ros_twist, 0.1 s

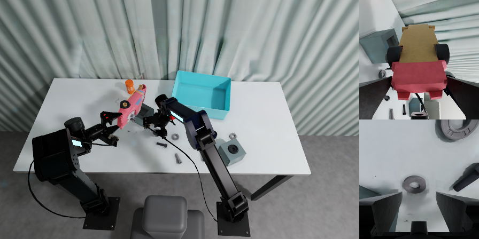R 410 91 27, -9 41 -91, -98 -21 0, 55. L 355 243 204, 70 -67 -24, 7 -27 96, 91. Camera -142 -32 1003, 54 0 -84, 4 -100 2

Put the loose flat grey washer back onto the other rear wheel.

right_twist: {linear: {x: -0.001, y: 0.000, z: -0.029}, angular: {x: 0.00, y: 0.00, z: 0.00}}
right_gripper: {position: 0.054}
left_twist: {linear: {x: 0.000, y: 0.000, z: 0.000}, angular: {x: 0.00, y: 0.00, z: 0.00}}
left_gripper: {position: 0.053}
